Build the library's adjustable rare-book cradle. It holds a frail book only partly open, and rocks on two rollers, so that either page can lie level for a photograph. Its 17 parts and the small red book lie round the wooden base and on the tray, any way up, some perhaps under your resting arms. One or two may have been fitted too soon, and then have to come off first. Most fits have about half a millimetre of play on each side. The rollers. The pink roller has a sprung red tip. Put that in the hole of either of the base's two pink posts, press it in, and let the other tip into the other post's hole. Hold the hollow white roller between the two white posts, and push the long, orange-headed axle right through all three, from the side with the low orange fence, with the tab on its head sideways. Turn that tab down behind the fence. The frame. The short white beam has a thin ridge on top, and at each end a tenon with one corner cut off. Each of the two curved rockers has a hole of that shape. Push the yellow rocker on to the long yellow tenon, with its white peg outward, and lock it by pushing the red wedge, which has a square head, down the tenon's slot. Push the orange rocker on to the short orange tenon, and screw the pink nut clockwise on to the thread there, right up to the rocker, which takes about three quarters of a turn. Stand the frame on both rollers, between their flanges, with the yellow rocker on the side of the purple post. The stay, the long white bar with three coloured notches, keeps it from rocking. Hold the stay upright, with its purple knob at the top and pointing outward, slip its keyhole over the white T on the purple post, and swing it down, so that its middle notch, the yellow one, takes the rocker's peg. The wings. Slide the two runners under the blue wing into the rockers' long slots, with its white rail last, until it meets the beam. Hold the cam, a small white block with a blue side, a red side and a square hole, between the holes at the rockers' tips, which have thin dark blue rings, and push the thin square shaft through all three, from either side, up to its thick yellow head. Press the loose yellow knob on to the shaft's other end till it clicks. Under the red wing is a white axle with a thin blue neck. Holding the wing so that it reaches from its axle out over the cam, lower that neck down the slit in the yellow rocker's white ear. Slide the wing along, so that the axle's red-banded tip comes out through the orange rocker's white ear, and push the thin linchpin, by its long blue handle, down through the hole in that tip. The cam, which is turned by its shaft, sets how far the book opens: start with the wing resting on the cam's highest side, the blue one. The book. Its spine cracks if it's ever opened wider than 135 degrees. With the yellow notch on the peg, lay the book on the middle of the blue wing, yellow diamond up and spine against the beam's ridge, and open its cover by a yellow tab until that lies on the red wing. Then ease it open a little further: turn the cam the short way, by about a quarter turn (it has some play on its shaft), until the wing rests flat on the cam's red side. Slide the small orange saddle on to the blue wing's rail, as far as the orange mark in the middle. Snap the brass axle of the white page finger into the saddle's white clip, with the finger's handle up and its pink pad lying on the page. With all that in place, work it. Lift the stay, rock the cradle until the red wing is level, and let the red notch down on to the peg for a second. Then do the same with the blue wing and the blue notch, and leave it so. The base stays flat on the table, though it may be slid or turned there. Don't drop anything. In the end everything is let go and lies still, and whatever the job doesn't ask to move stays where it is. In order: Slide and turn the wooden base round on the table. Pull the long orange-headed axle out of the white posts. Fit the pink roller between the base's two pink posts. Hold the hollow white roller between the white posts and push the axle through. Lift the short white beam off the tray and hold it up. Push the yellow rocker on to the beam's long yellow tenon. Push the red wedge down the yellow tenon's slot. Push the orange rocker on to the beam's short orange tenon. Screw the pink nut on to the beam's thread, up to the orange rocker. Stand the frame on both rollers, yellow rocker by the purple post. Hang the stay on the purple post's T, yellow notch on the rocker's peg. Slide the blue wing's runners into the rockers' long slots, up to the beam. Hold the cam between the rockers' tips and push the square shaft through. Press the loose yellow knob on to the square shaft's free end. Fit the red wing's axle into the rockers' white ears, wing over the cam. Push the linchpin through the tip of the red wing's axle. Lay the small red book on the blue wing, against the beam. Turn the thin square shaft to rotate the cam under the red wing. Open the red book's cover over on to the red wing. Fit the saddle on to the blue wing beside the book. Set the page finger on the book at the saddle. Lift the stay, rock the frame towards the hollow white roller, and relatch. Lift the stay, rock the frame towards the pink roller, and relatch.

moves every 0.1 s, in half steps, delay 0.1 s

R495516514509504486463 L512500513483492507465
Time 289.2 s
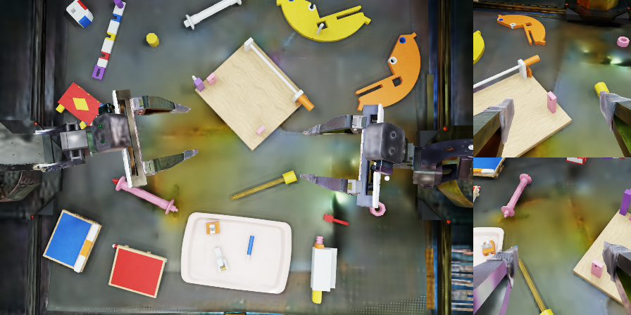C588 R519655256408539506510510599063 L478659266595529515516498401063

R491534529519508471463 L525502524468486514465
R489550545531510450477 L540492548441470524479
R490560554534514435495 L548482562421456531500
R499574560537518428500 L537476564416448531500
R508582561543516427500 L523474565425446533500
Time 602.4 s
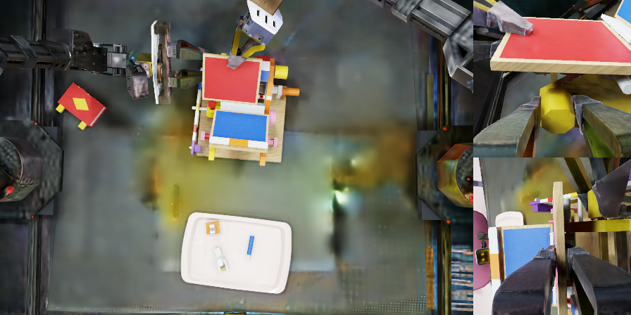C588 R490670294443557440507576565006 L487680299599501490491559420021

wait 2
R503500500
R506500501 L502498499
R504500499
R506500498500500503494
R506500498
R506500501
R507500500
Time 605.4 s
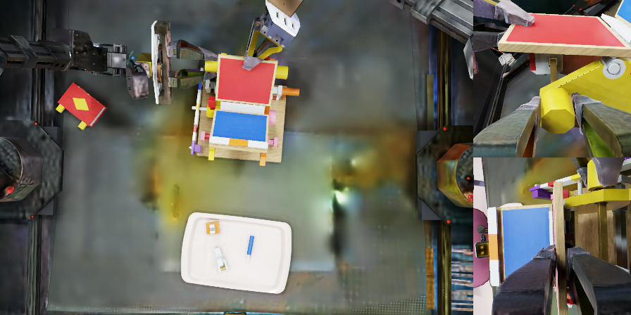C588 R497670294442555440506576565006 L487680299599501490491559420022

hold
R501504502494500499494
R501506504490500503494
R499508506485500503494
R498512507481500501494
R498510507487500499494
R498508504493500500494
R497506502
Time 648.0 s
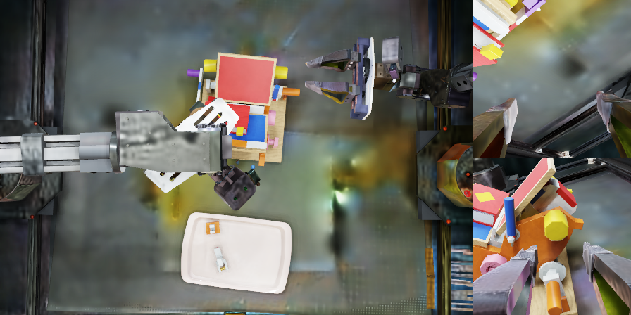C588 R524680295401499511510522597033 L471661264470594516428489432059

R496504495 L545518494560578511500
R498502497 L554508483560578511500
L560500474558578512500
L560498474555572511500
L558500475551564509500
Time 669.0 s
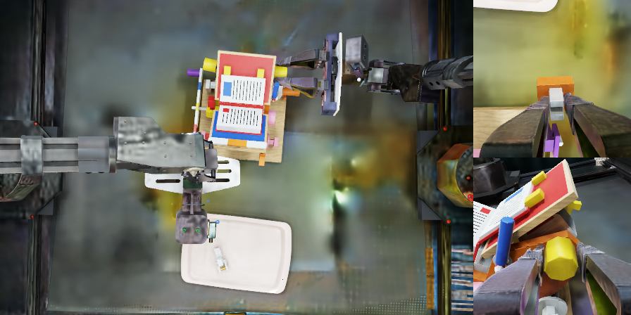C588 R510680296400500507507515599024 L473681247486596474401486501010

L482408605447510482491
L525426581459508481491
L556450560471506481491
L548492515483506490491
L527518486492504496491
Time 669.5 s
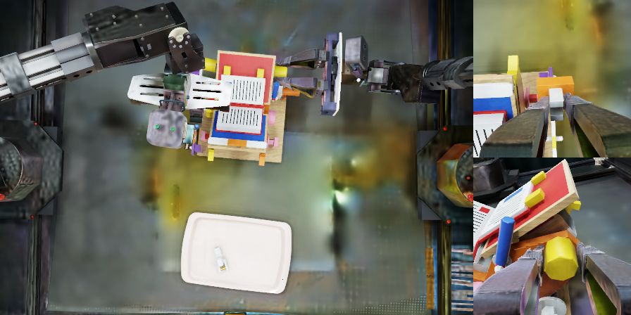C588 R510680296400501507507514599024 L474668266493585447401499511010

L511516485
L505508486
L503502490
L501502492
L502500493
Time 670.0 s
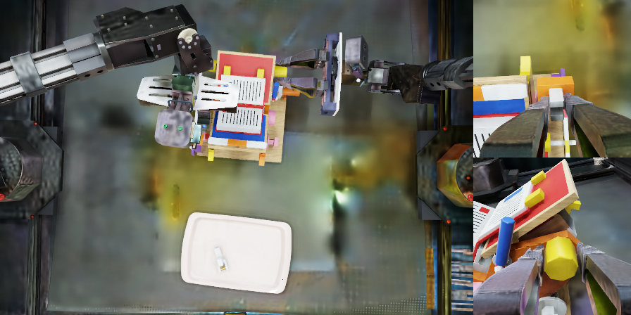C588 R510680296400501507507514599023 L477670265494584446401501511010

L501500494
L499498496
hold
hold
hold
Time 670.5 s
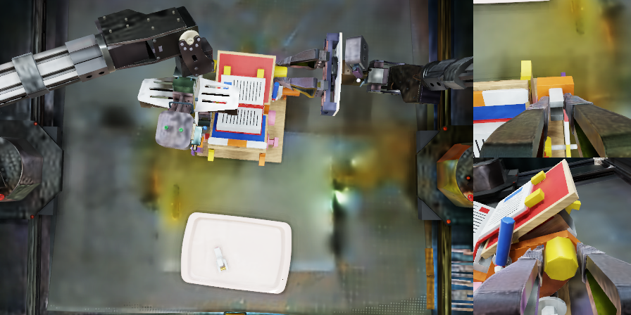C588 R510680296400501507507514599023 L477670265494584445401500512010

hold
L504500502499498498491
L508500504
L510500503
L512496503
L510496503
L507494502
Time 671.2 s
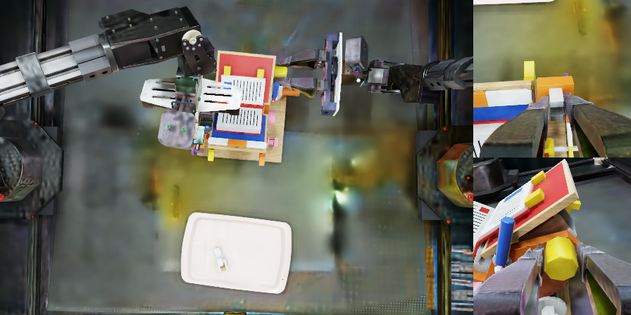C588 R510680296400501507507514599023 L478670264494583445401501512010

L507494502
L506496501
L504494502
L504494502
L504496502
L503498500
hold
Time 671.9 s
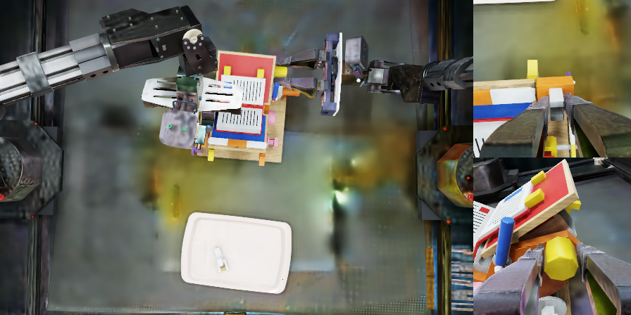C588 R510680296400501507507514599023 L478670265495583445401501511010

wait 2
L501500502497500500491
L503500500496500501491
L506502501
L506502501
L506502501
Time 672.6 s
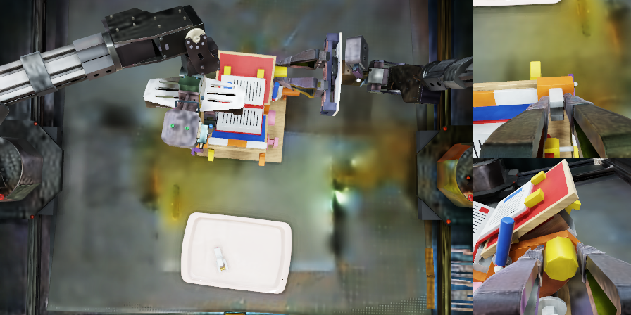C588 R510680296400501507507514599023 L479670264494583444401501511010

L506500501
L508500501
L509500499
L512500499
L513500501
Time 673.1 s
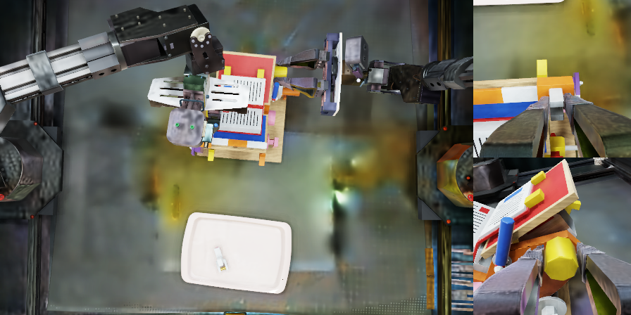C588 R510680296400501507507514599023 L481670264495582444401501511010

L513502498
L514502499
L510500497
L504500499
hold
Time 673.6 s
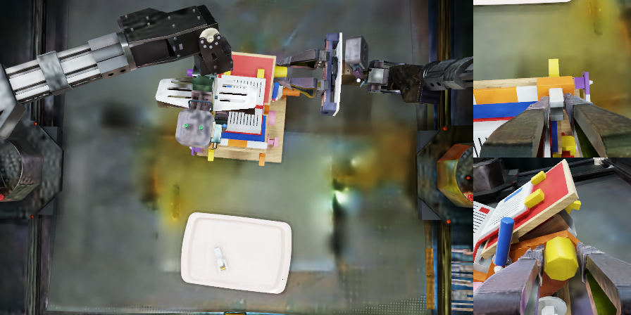C588 R510680296400501507507514599023 L484670264495582444401501511010

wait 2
L506500498
L515500497
L521500495
L525500494
L526500496
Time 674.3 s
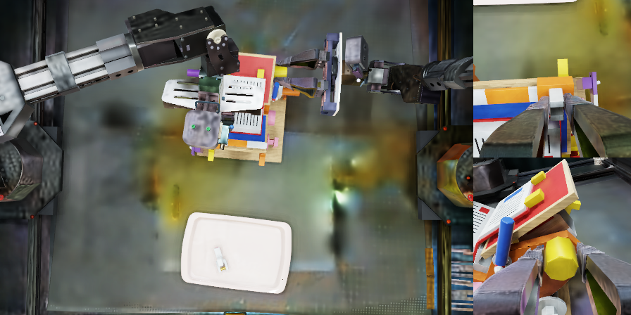C588 R510680296400501507507514599023 L486670264495582444401501511010

L526500496
L519500496
L516498495
L518498497
L515498497
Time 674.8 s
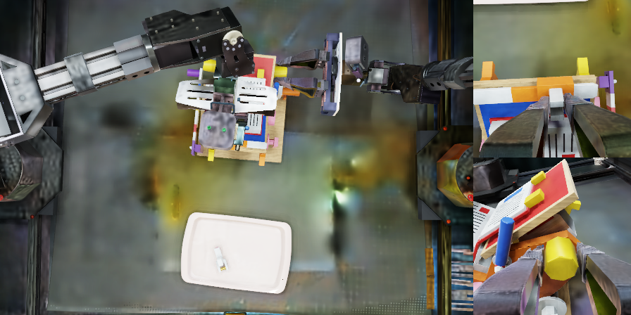C588 R510680296400501507507514599023 L491670264495582444401501511010

L515498497
L515498497
L510498497
L508498497
L509498499
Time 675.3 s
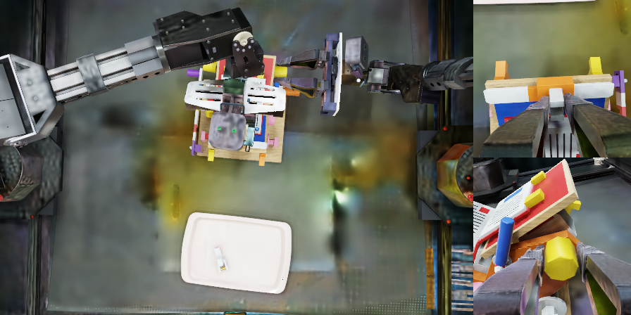C588 R510680296400501507507514599023 L494670263494582444401501511010

L506498498
hold
hold
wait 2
L500498497502500499521
L499498498500498500521
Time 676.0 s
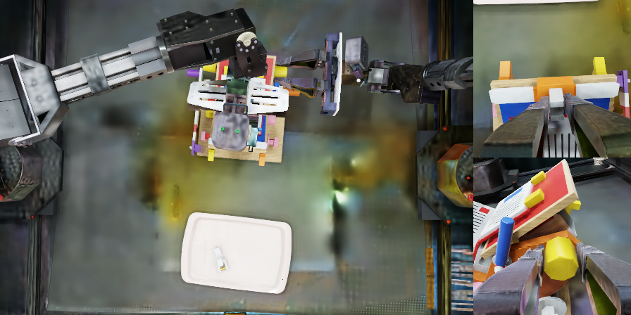C588 R510680296400501507507514599023 L495670263494582443401501511012

L500500500500498500515
hold
hold
hold
L501482514500500500506
L503462528500500500506
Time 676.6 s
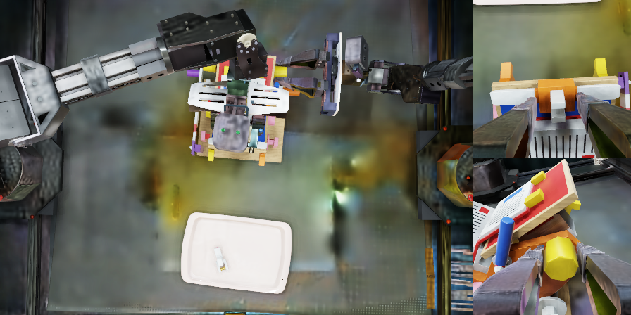C588 R510680296400501507507514599023 L495669263494582443401501511030

L508440501510494507500
L511432475517488517500
L514472418529484523500
L516516369537484527500
L513552349543484521500
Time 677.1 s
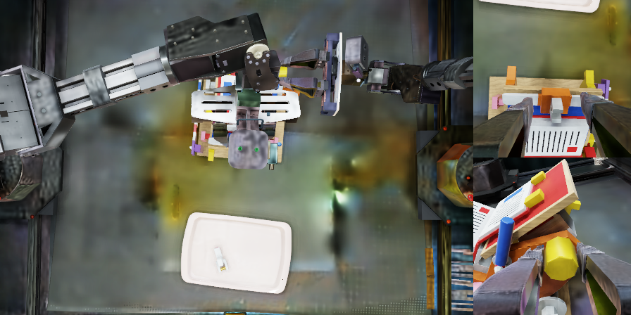C588 R510680296400501507507514599023 L497660257489588453401487499035

L507564351543484515500
L493574362546482509500
L483576369547482503500
L473574371547486493500
L464568370547490486500
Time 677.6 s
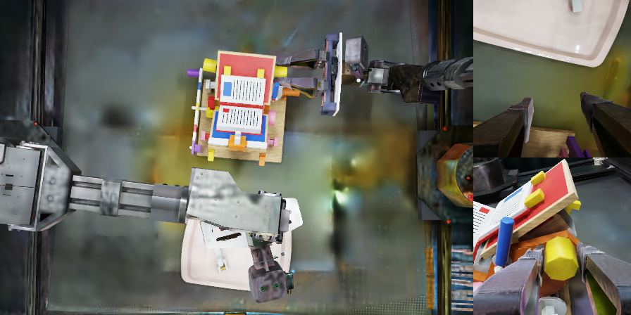C588 R510680296400501507507514599023 L496675224484597484404480478035

L463560386537494480500
L464556403531496478500
L481550450518498484500
L495546486510502490500
L504528509505500496500
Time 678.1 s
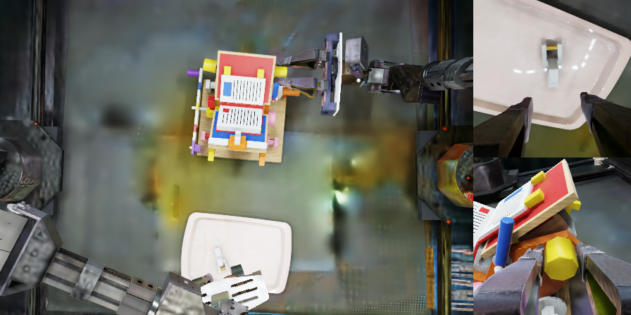C588 R510680296400501507507514599023 L488689201494600506404496471035

L507514512
L505506511
L505506511
L505506511
L505506511
L504506509
L502504506
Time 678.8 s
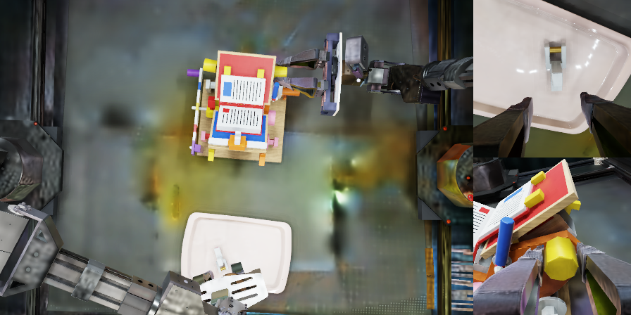C588 R510680296400501507507514599023 L488691202495600508404497471035

hold
hold
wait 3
L494524499
L491548501
L491558504
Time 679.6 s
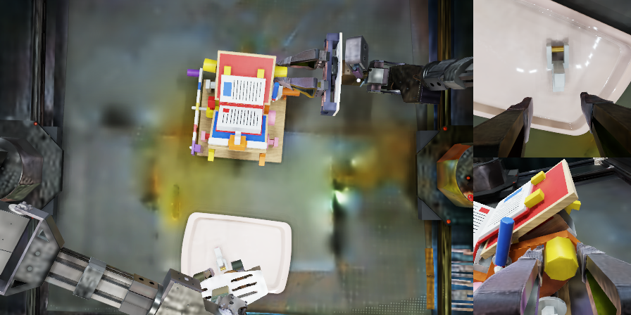C588 R510680296400501507507514599023 L488694203495600508404497471035

L494554505
L498540504
L500530503
L500518503
L500514503
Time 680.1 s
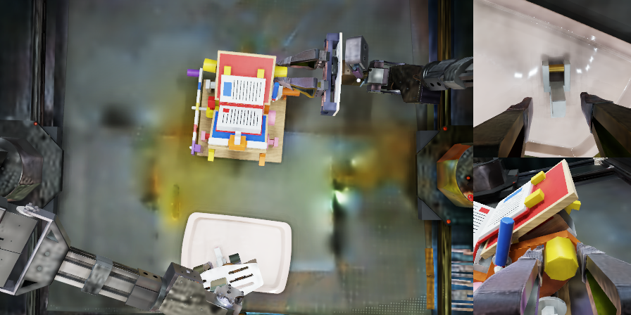C588 R510680296400501507507514599023 L487703204495600508404497471035

L498506501
hold
hold
hold
hold
L500502500502500499465
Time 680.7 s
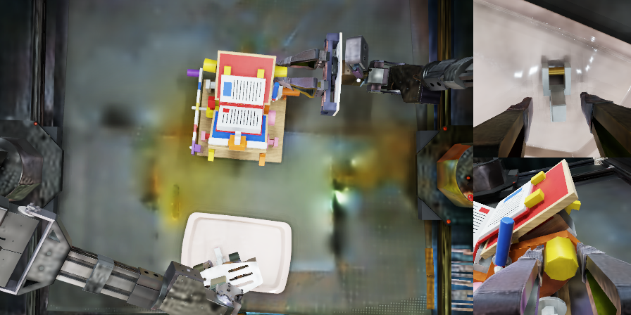C588 R510680296400501507507514599023 L486705204495600508404497471035

L502500499502500499465
L500500500500500500480
L500500497500500500491
L500500497500500500491
L500498497500500500491
L502468499
L503438500
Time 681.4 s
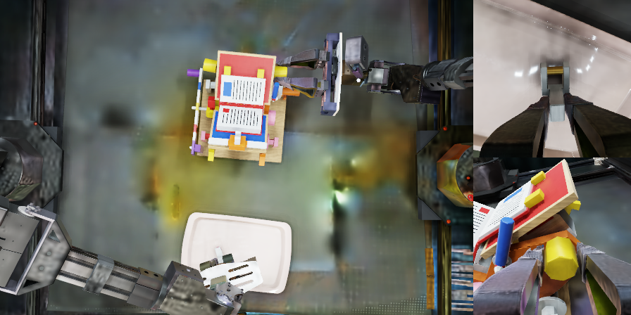C588 R510680296400501507507514599023 L486704204495599509405498470010

L512398536494504502491
L519368570487506502491
L522362608480506503491
L518368626478506504491
L505374625477510502491
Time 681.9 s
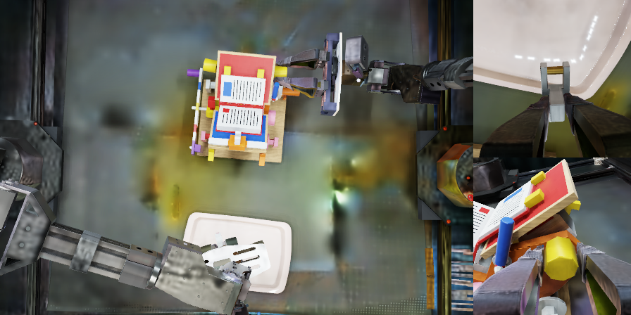C588 R510680296400501507507514599023 L488685217489599502403490476010

L494374621474512499491
L483376616474516494491
L476376617472518493491
L474384620472522488491
L473392626469524485491
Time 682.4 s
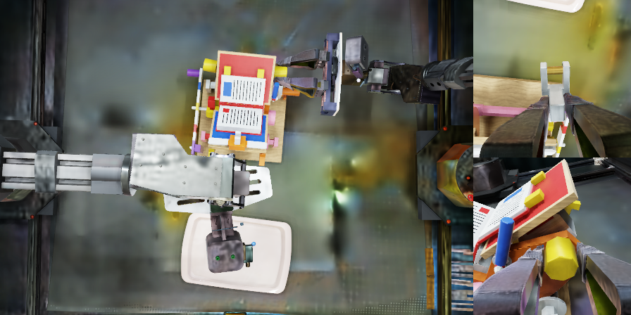C588 R510680296400501507507514599023 L485661245488598485401486491010

L508442623473524483491
L543490620477522482491
L567544588485516486491
L572570561489510488491
L552564524492508493491
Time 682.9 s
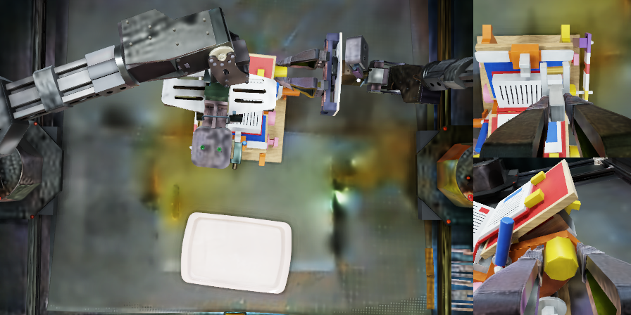C588 R510680296400501507507514599023 L490657271495595470400497507010

L533548501494506495491
L517520493496504495491
L508508494
L502502493
L500504493
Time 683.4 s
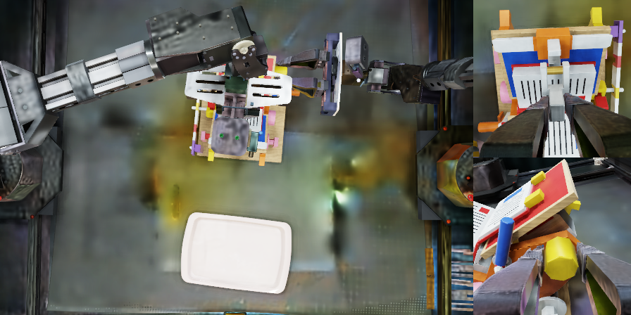C588 R510680296400501507507514599023 L496664273497595468400500510010

L500502493
L500502493
L499500496
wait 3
L500506500
L501510504498500501491
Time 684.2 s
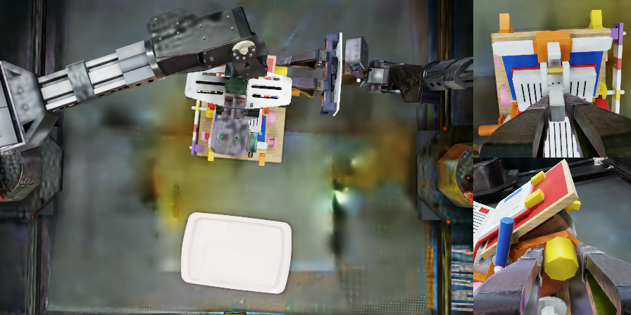C588 R510680296400501507507514599023 L496665272497594467401500511010

L500510500
L499510496
L500504497
hold
hold
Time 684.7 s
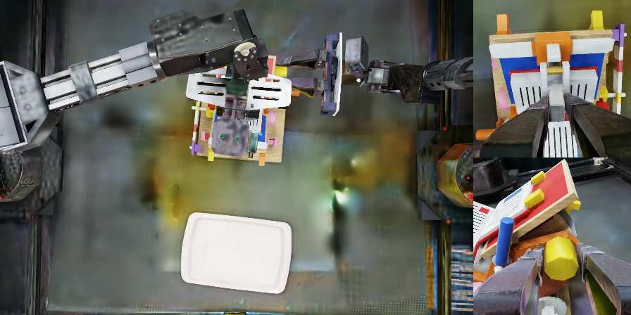C588 R510680296400501507507514599023 L496666272496594466401500511010

hold
L500504500497500500491
L498508501
L500508500
L500506500
L499504498
L499504498
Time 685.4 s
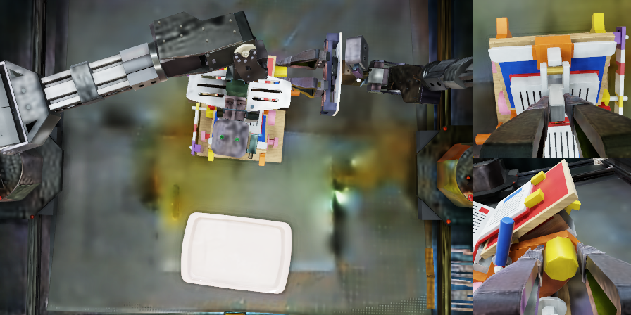C588 R510680296400501507507514599023 L496668271496594465401500511010

L500504497
L500504497
hold
hold
hold
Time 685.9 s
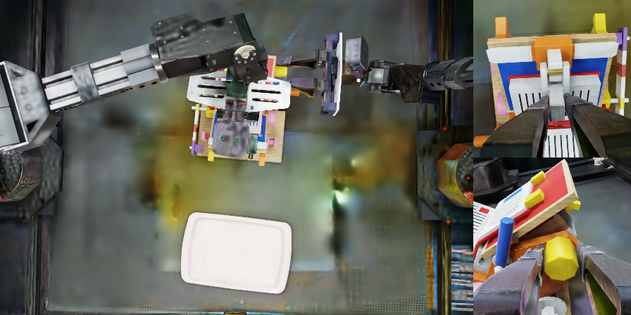C588 R510680296400501507507514599023 L496669271496593465401500511010

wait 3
L499500498
L500502497
hold
L500500497
L500500497
L500500497
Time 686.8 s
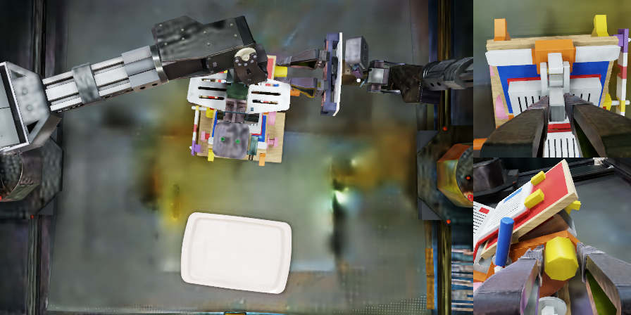C588 R510680296400501507507514599023 L496670270496593465401500511010

L500500497
L499502496
L499502496
L501504494
L501504494
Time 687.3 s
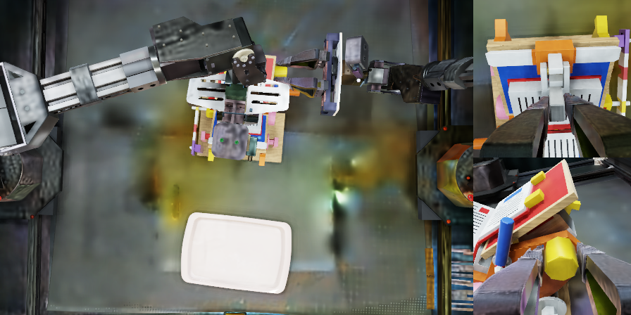C588 R510680296400501507507514599023 L496670270497594465401500510010

L501504494
L499504496
L501504494
L500504497
L500506497
L499504496
L499504496
L499502496
